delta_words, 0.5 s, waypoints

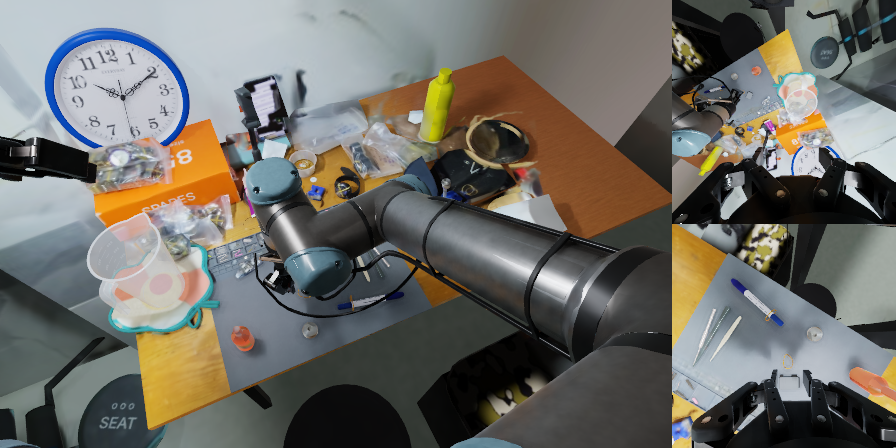R -96 704 340, 0 100 0, -59 0 -81, 44. L -344 338 306, 4 87 49, -100 1 6, 88. Camera 769, -2 83 56, 100 2 0

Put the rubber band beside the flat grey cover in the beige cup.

R right 8 up 10 near 5 tipaway 0 close 1
